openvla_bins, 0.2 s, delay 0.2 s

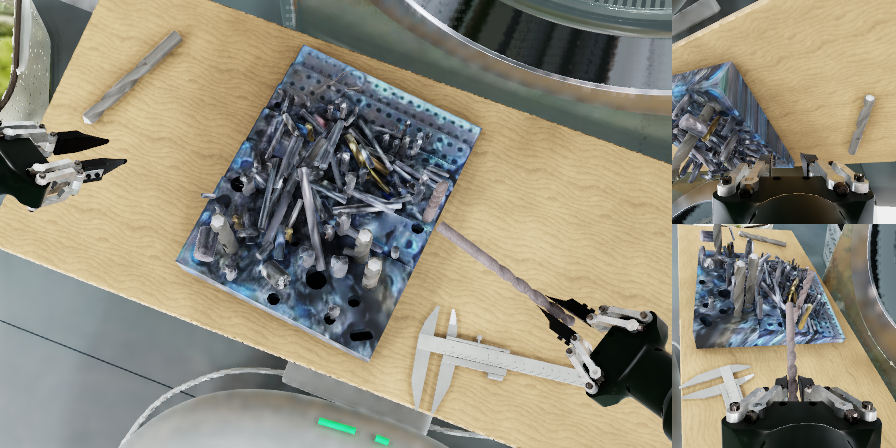R 208 80 841, -46 -38 80, 60 -80 -3, 11. L -230 -72 870, 62 -18 76, -65 -66 38, 31. Camera 1221, 0 -21 -98

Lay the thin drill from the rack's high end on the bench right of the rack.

137 131 148 121 122 140 0 135 139 114 134 128 142 81
